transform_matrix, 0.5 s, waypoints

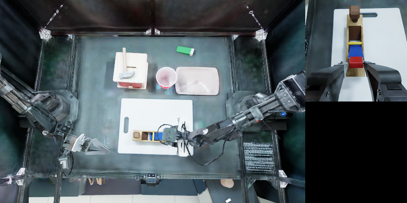R -131 -77 109, 4 55 -84, 100 -6 1, 26. L -194 165 226, -39 -90 -22, -11 -19 98, 36. Camera -176 -12 974, 23 1 -97, 1 -100 -1
right matrix: 0.044 0.998 0.037 -0.131 0.835 -0.057 0.547 -0.077 0.549 0.007 -0.836 0.109; gripper: 0.026
left matrix: 0.915 -0.110 -0.389 -0.194 -0.403 -0.187 -0.896 0.165 0.026 0.976 -0.215 0.226; gripper: 0.036

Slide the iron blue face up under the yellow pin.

right matrix: 0.046 0.998 0.033 -0.131 0.831 -0.057 0.554 -0.068 0.555 0.002 -0.832 0.106; gripper: 0.000
left matrix: 0.914 -0.111 -0.389 -0.194 -0.404 -0.186 -0.896 0.165 0.026 0.976 -0.215 0.226; gripper: 0.037
